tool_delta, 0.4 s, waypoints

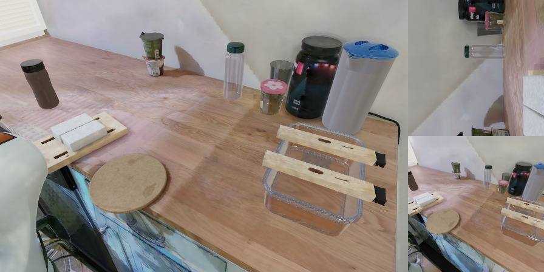R -476 357 463, 69 1 72, 0 100 -1, 79. Camera 468, -1 62 79, 100 1 0

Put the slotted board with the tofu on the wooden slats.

R500544500500500500471
